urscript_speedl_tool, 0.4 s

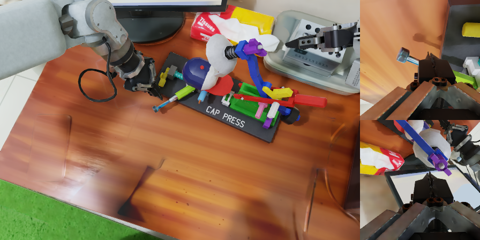R 192 524 307, -62 73 30, -77 -48 -42, 0. L -49 798 315, 45 86 -24, 49 -1 87, 0. Camera 842, 0 95 31, 100 0 0

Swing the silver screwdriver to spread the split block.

speedl(in_tool([0.000, 0.000, 0.000, 0.00, 0.00, 0.00]), a=5) # right
rq_move(255) # right
speedl(in_tool([-0.062, -0.040, 0.034, 0.00, 0.00, 0.00]), a=5) # left
rq_move(255) # left
